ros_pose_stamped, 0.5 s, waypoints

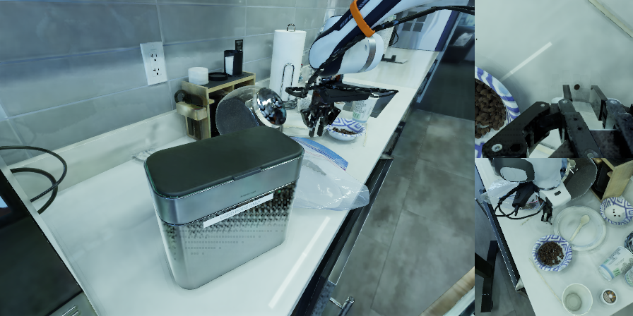R 590 -5 48, 0 -1 -100, 24 97 -1, 28. Camera 86 570 405, 74 -39 -55, -46 -89 2
pose: {position: {x: 0.5902, y: -0.0048, z: 0.0476}, orientation: {x: 0.122, y: 0.993, z: -0.006, w: 0.002}}
gripper: {position: 0.0280}

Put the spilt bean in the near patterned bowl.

pose: {position: {x: 0.5923, y: -0.0022, z: 0.0090}, orientation: {x: 0.130, y: 0.991, z: -0.004, w: 0.001}}
gripper: {position: 0.0270}
